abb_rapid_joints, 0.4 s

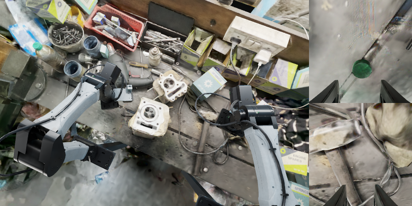R joints 26 114 102 -80 3 30, 339 -158 129, -1 -7 -100, -7 -100 7, 29. L joints 1 90 54 -56 0 57, 247 315 50, -3 0 -100, -83 -56 3, 42. Camera 184 74 844, 17 8 -98, 42 -91 0
T_ROB_R: MoveAbsJ [25.6,114.5,102.5,-80.3,3.0,29.6], vmax, fine, tool0;
T_ROB_R: g_MoveTo 29.3;
T_ROB_L: MoveAbsJ [1.1,90.3,54.3,-55.8,0.1,57.1], vmax, fine, tool0;
T_ROB_L: g_MoveTo 41.8;

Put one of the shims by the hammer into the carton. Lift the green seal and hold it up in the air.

T_ROB_R: MoveAbsJ [31.9,106.8,92.5,-76.1,1.7,59.3], vmax, fine, tool0;
T_ROB_R: g_MoveTo 28.7;
T_ROB_L: MoveAbsJ [1.8,89.6,54.4,-56.0,-0.1,58.0], vmax, fine, tool0;
T_ROB_L: g_MoveTo 41.1;
